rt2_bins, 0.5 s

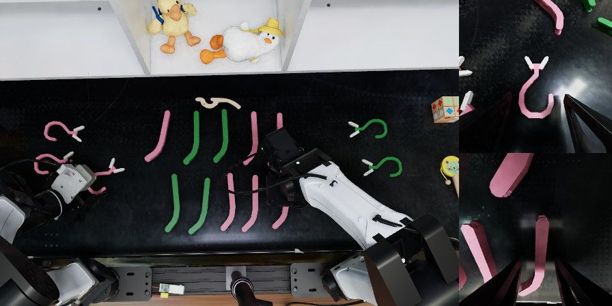R 183 -150 17, -2 0 -100, -2 -100 0, 41. L 216 286 23, 48 -52 -71, -74 -68 -1, 68. Camera 67 -9 891, 24 -2 -97, -2 -100 1

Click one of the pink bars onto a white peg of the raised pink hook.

0 128 128 128 128 128 128 157 129 128 127 129 126 126 79
